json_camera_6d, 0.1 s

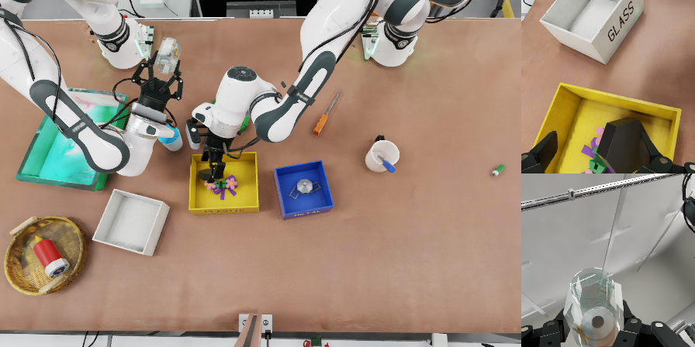R -254 -315 853, 40 -88 -23, 87 30 39, 55. L -168 -7 981, -37 66 65, -31 -75 59, 88. Camera 1039, -1 -32 -95
{"right": {"position": [-0.254, -0.315, 0.853], "rotation": [0.273, 0.360, -0.892, 0.874, 0.296, 0.387], "gripper": 0.055}, "left": {"position": [-0.168, -0.007, 0.981], "rotation": [-0.875, -0.016, -0.484, -0.312, -0.747, 0.588], "gripper": 0.088}}

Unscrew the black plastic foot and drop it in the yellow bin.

{"right": {"position": [-0.252, -0.314, 0.850], "rotation": [0.267, 0.369, -0.890, 0.874, 0.296, 0.385], "gripper": 0.015}, "left": {"position": [-0.172, -0.010, 0.977], "rotation": [-0.871, -0.024, -0.491, -0.308, -0.752, 0.583], "gripper": 0.089}}
